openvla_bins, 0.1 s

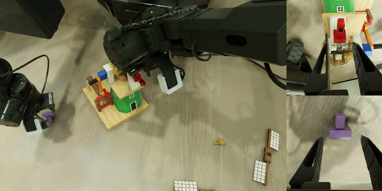R -332 53 684, -7 43 90, -97 19 -17, 54. L -10 -64 538, -18 34 92, -82 47 -34, 31. Camera 642, 0 -58 -82

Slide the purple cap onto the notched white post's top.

127 129 130 128 128 129 135 128 128 128 128 128 128 80
